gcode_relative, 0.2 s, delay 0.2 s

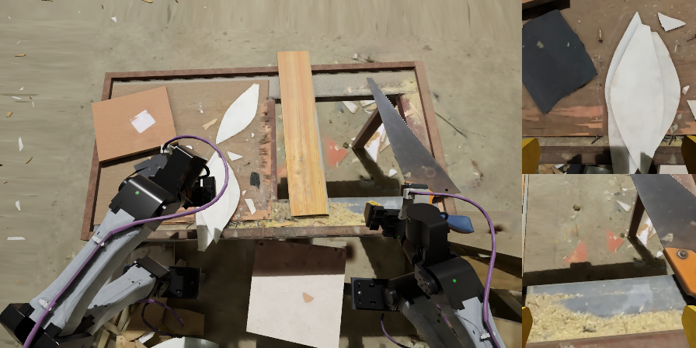R 210 -276 139, 71 0 -70, 0 -100 0, 93. L 221 228 172, 38 5 -92, 8 -100 -2, 90. Camera 32 38 898, 30 2 -95, 6 -100 0

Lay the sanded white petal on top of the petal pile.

T2 G91 G1 X0.0 Y0.0 Z0.0 A0.0 B0.0 C0.0 S89.6
